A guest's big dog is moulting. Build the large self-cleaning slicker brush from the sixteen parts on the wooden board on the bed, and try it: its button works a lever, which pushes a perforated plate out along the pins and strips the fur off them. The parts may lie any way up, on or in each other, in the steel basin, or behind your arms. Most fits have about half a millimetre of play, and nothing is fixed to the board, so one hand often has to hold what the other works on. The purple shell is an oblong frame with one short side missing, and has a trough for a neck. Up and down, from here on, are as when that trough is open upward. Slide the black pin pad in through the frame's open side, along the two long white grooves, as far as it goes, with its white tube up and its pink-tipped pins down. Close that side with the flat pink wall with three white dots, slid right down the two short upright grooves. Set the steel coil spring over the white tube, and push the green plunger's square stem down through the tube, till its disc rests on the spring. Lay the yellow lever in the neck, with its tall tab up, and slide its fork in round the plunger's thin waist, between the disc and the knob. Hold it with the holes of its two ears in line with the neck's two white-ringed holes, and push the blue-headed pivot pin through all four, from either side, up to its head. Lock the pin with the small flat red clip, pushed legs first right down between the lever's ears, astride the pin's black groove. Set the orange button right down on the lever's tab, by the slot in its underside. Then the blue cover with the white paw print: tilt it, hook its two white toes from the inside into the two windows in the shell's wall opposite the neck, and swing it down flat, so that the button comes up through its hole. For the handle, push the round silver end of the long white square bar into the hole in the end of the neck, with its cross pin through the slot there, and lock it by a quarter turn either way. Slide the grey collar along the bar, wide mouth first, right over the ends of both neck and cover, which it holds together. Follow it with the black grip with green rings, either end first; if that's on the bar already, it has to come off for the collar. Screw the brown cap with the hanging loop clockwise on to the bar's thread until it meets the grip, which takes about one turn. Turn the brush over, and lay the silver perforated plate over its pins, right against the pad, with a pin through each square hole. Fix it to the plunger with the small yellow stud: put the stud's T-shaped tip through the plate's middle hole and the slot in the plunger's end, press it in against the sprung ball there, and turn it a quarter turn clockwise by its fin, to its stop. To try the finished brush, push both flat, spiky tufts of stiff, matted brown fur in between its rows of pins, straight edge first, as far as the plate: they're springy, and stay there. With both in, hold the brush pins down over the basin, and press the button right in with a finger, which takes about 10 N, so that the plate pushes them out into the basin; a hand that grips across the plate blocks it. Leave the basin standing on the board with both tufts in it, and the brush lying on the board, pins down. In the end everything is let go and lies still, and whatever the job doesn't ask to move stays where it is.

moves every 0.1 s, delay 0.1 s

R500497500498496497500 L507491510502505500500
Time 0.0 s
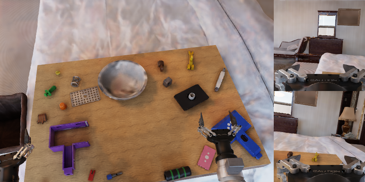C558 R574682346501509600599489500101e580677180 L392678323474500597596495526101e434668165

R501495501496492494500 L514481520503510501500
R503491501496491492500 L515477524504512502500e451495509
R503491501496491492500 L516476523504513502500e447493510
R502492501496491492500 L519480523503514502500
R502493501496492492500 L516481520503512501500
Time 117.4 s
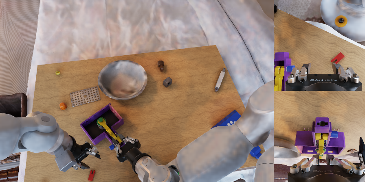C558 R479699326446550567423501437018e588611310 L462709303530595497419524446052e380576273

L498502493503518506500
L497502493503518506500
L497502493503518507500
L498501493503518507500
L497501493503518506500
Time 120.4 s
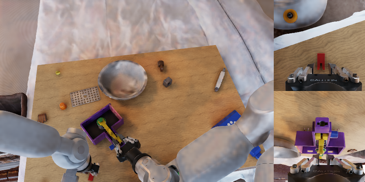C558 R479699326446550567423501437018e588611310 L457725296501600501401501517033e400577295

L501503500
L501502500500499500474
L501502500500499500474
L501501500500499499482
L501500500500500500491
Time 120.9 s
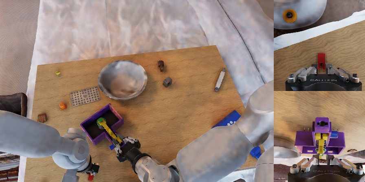C558 R479699326446550567423501437018e588611310 L457725296501600501401501517017e400578295

L501500500500500500491
L501500500500500500491
hold
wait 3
R514487512498502507500 L501486502500499499490
R527474524496505513500 L503472504499498498490
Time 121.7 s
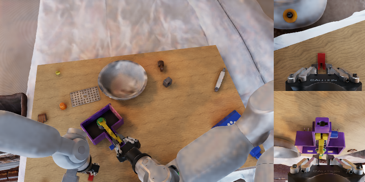C558 R480697326443549566423497436018e593610306 L457723296501600500401501516017e399576293

R534472530496507512500 L506471511500495495490
R528474525497505511500e552493462 L508478515500492493490
R525476522498505511500e546500461 L508482515499491493490
R526478522497506511500 L509484517499491493490
R525478521497505511500 L510484518499490492490
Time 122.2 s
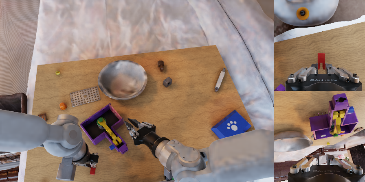C558 R493685338440541568421476444018e615606289 L461712302512599498401512503017e392571284

R525476523498505510500 L510485518499490492490
R525476524498505510500 L510485519499490492490
R525476523498505511500e525503464 L510485519499490491490
R524478522498505510500e521504466 L509486519499491492490
R520484518498504508500 L511484521498489491490
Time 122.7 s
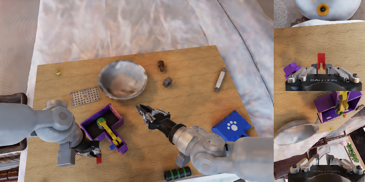C558 R505673347437533571423458451018e627605274 L467705310527596498405526485017e386572278

R516486514498503506500 L513481525498486489490
R510492509499502503500 L513480527498485488490
R504496505 L514481526498485488490
L514482526498486488490
L513483526498486489490
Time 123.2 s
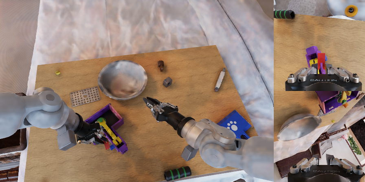C558 R509670351438531572424454454018e631605267 L474695322546589503419543460017e381576274

L513484525498485489490
L513484525498485488490e491513495
L513486524498486488490e491514496
L513486526498485488490
L514487525497485488490
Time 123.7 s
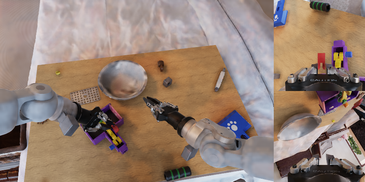C558 R509670351438531572424454454018e631605267 L482687334562578514444556439017e378581273

L513488524497486489490
L512489524498486489490
L513488524498486489490
L513490523497486488490
L513490524498486488490
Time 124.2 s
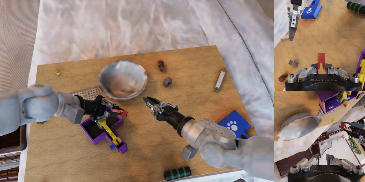C558 R509670351438531572424454454018e631605267 L489681346572564528474561425017e377585274

Re502505497 L512492523497486489490
Re502505497 L512493520497488490490
R501502499 L508496513499492494490
L506497511499493495490
L507496510499493494490
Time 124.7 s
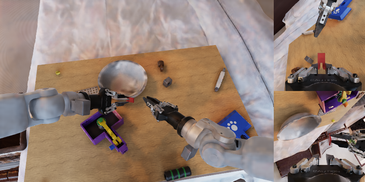C558 R509670351438530572424453454018e631606267 L494678356574554540499560420017e378589278

L507498509499494495490
L505499506499496496490
L505498506499497497490
L503498505499497498490
L503498505500497498490
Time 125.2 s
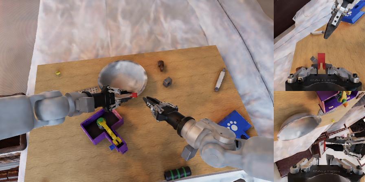C558 R508670351438531572424454454018e631606267 L497677359574550545510558419017e379591280

L503498505500497497490
L504499505499497497490
L503499503
L501500502
hold
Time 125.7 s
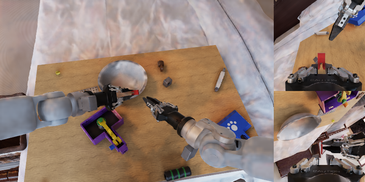C558 R508670351438531572424454454018e631606267 L498676361574548547515557419017e379592281

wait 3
R499501503
R497502505
R495503506
R495502506500499501500
R495502506
R496503506
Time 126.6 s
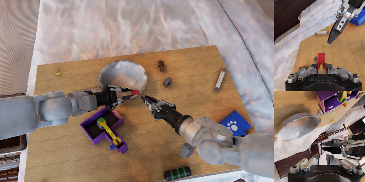C558 R507671353437530571425453454018e629607270 L498676361574548547515557419017e379592281

R495502505
R496502505
R496502506501500501500
R495503506
R495503506
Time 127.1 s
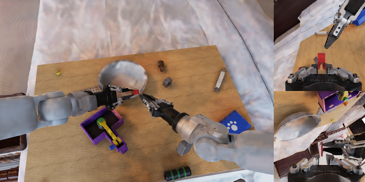C558 R505672356437529572425453453018e628607273 L498676361574548547515557419017e379592281

R495502506500499501500
R495502506e498506504
R497501504
R497502503
R496502505
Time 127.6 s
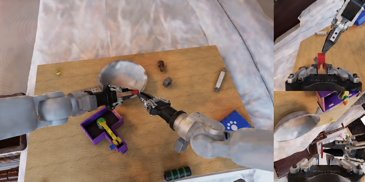C558 R503673358436529571426452452018e626609276 L498676361574548547515557419017e379592281

R495503506
R496502505
R497501504
R498501504
R499500503
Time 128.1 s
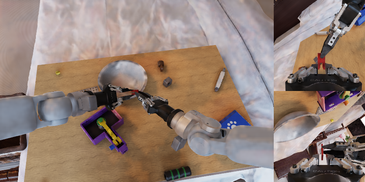C558 R501674359436529571426452452018e625609278 L498676361574548547515557419017e379592281

R499500501
R499500501500500500481
R499500501500500500481
R500500501500500500490
hold
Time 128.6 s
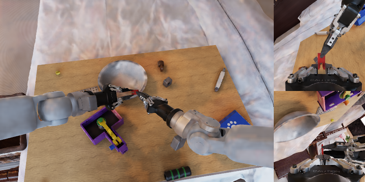C558 R501674360436529571426452452003e624610279 L498676361574548547515557419017e379592281

hold
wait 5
L500500499500500500514
L500500499500500500513
L500500500500500500511
hold
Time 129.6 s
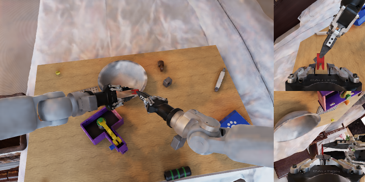C558 R501674360436529571426453452003e624609279 L498676361574548547515557419029e379592280

hold
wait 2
R494507487497497493497 L490493494
R488514476495495486497 L480487487
R483512472495494484497 L475491480499499499500
R483512471495494484497 L476498477497498498500
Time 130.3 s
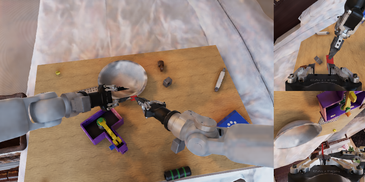C558 R498680353439544566421462452003e622606282 L491673357574548548516557419029e374593273

R485510475496494486497 L479509474494498497500
R486509477496495488497 L482515474493498495500
R489508482496496490497 L484518475493498495500
R487507481497496490497 L484520475493497496500
R489508482497496489497 L484520474492497496500
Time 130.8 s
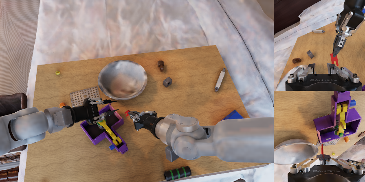C558 R493686342447563557417476449003e614599290 L481679346575547546524546414029e366598258

R487507480497495489497 L484520473492498495500
R488507483497496489497 L483520475493498495500
R487508481496495489497 L482522474492497495500
R488508482497495490497 L484521475492497496500
R489508484498496489497 L484520475492497496500
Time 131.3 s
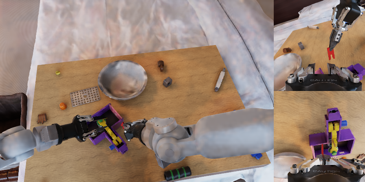C558 R488691332457576548418489444003e601594300 L472690333577547543531531410029e362605245

R489509483497496489497e464487519 L484519474492497495500
R487508484497496490497 L483520475493497495500
R491508489498497492497 L482521476493497495500
R492509491498497494497 L481521475492497495500
R495509493498498495497 L482521476492497496500
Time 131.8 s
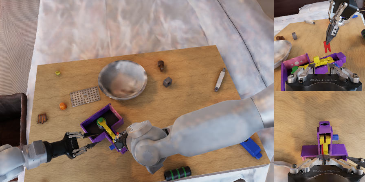C558 R484696324468585541420499440003e588591307 L464699320579546541538516409029e360610232

R496507496499499497497 L484518479493497496500
R498504499 L487515482494498496500
R499503500 L489513485495498497500
R500503501 L491511488496498498500
R499502501 L493508490497499498500
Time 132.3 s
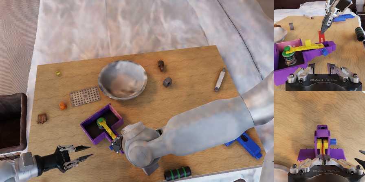C558 R483699323470587540421501439003e584591309 L458706312580545539542505409029e360613223

R499501501 L495506492
L495506494498499499500
L496505493
L496505493498499499500
L497505494
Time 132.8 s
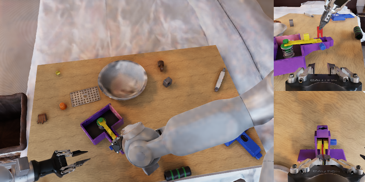C558 R483699323470587540421501439003e584591309 L455708309580545539543502410029e361614221

L497505494498500499500
L498503495
L499502498
hold
hold
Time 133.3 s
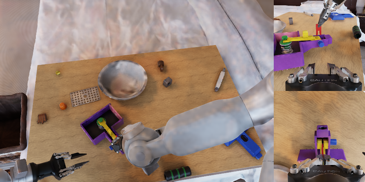C558 R483699323470587540421500439003e584591309 L454710308581545538543500410029e361614220

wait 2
R500500500
R500501499
R500501499501499499497
hold
R500504499
R501506500
R500507499
R500507499
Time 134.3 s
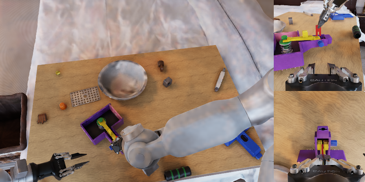C558 R483701323470586541421502439003e583592309 L454710308581545538543500410029e361614220

R500508500
R500507500
R500504500
hold
hold
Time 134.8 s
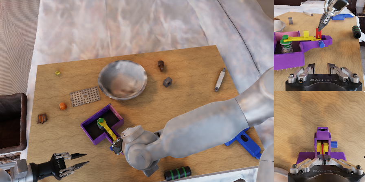C558 R483703323470587540421502439003e582593310 L454710308581545538543500410029e361614220

hold
R499501500
hold
hold
R499500500
hold
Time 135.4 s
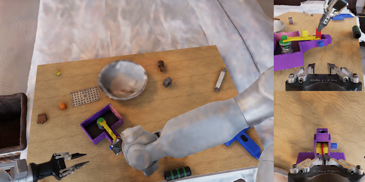C558 R483703323470587540421502439003e582594310 L454710308581545538543500410029e361614220

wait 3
R500501500
R500503500
R500505500
R500506499
R500504499
hold
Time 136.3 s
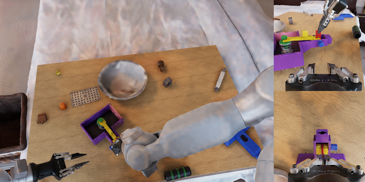C558 R482705323470587541421502439003e581595310 L454710308581545538543500410029e361614220

hold
hold
R500503500
R500505500
R501506500
R501506500
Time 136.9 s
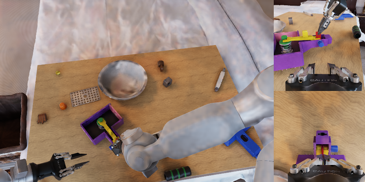C558 R483706323470586541421502439003e581596311 L454710308581545538543500410029e361614220

R500503500
hold
hold
hold
R500500500500500500514
R500500500500500500511
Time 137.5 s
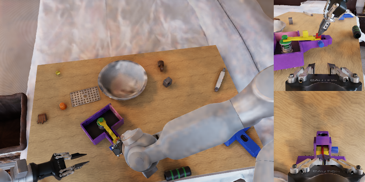C558 R483707323470587541421502439005e581596311 L454710308581545538543500410029e361614220

R500500500500500500508
hold
hold
hold
hold
R503492496 L491500512498496502529
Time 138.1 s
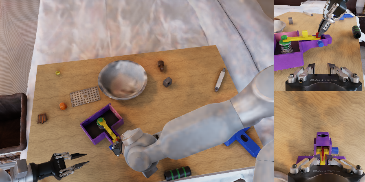C558 R483707323470587541421502439013e582595310 L454710308581545538543500410029e361614220

R506483493 L482500524495493505529
R507478492 L478497531495492506520
R507479495501498503500 L478496532496492506505
R506481497502497506500 L478497531495493506500
R508484499502498506500 L479497531495493507500
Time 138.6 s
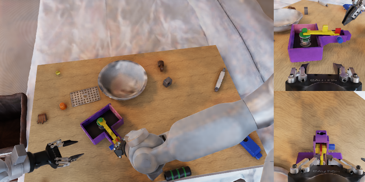C558 R485698320466585541423499437013e589592306 L444711321570557543555495417057e361614221

R508486500503497508500 L478497532496492507500
R507486503504496510500 L479497531496492506500
R509488502503496510500 L478498531495493506500
R508488503503496510500 L478497532495493507500
R508488503503497510500 L477497532495492507500
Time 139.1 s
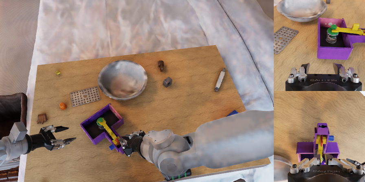C558 R487691321448574542429490430013e605592296 L433711336556569546567495426057e360611230

R508488504503497510500 L479497531495492506500
R508488503503496510500 L478498531495493507500
R509488504503497510500 L477498532495493507500
R508488504503497510500 L477497532496492507500
R507488504503497510500 L477498531495492507500
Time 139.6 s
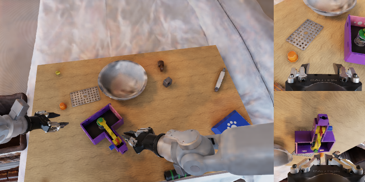C558 R489684321431560541438482423013e619595283 L422710351540579546578497437057e362605244

R508489506503497510500 L479498529495493506500
R508491505503497509500 L480498527496494506500
R507496505502499505500 L486500517497496504500
R507492504502498508500 L489499514498497503500
R506487503503495511500 L489500513498496503500e508488518
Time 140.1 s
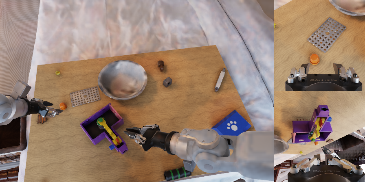C558 R490678322420546538448477418013e627599273 L414710362529585543584499445057e365599256

R510492506503498509500 L492499511498497502500e508487516
R508494506503498507500 L496499505
R505494503502497507500 L498500501
R506495505502498506500
R505496503501499505500
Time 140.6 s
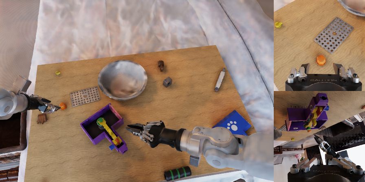C558 R493673324412531535457475414013e630602268 L412710365527586543585500448057e367596260

R504496503501499504500 Le503492504
R504495502501498504500 Le504490505
R504495503502498505500
R504497503502500503500
R503501502
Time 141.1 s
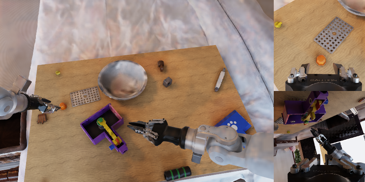C558 R494670325409524533461474412013e631603266 L412710365527587542585499448057e368594261

hold
hold
hold
hold
hold
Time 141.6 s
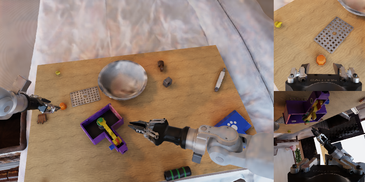C558 R494670325409523534461474412013e631603266 L412710365527587542585499448057e368594262

hold
hold
L503509505500500501481
L506516509500500501481
L505515506499500501486
L502513505
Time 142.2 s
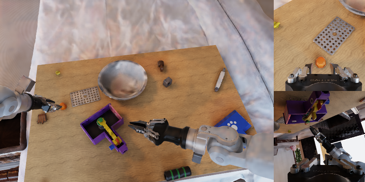C558 R494671325409524534461474412013e631603266 L414714367526587542585500448039e370594266

L502511506
L502511505
L501509504
L501508503
L501507503
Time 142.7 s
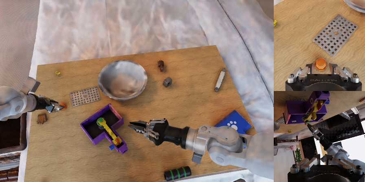C558 R494671325409524534461474412013e631603266 L415719369526587542585500448039e372595271

L502507504
L501506503
L501505502
L500504502
L500502502
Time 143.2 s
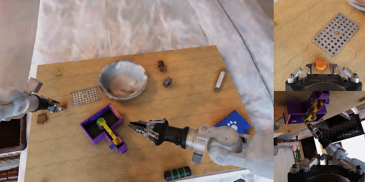C558 R494671325409524534461474412013e631603266 L416721370526587542585500448039e373596274

hold
L500500500500500500471
L501500500500500500471
L500500500500500500480
L500501500500500500488
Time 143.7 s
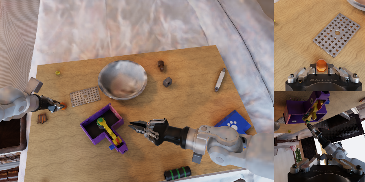C558 R494671325409524534461474412013e631603266 L416721371526587542585500448023e373596273

L500501500500500500488
L500500500500500500488
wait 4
L507482496499501498490
L514463492499502496490
L529458487498503491490
L540465480496503487490
L544469477496504486490
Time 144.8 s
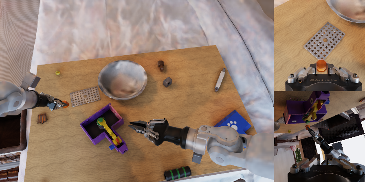C558 R494671325409524534461474412013e631603266 L426708364537585537583488445023e371593267

L544468478496504486490
L545469477495504486490e499491492
L545469478496504486490e500489494
L543471477496505486490
L543471476496505486490
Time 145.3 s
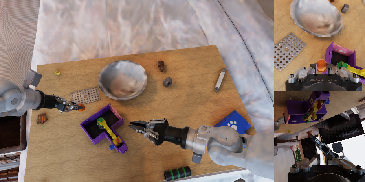C558 R494671325409524534461474412013e631603266 L449693352560575526572463442023e369590262

L542471477495504486490
L544469477495504486490
L532477483497503490490e503491501
L522484488498502493490e504489503
L509494494
